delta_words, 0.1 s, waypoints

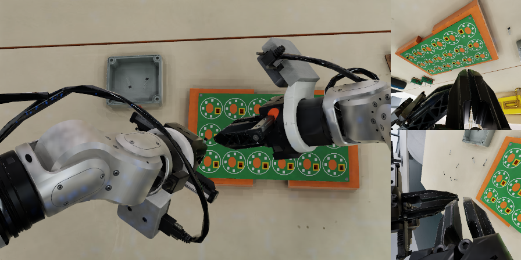R -13 566 146, -85 53 3, 46 70 55, 8. L -45 575 132, 29 91 30, -82 8 56, 2. Camera 690, -8 96 26, 100 8 0

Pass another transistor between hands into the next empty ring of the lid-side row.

R left 1 up 8 away 3 tipaway 1 open 1 L right 3 up 4 away 1 tipaway 1 tipright 1 close 2
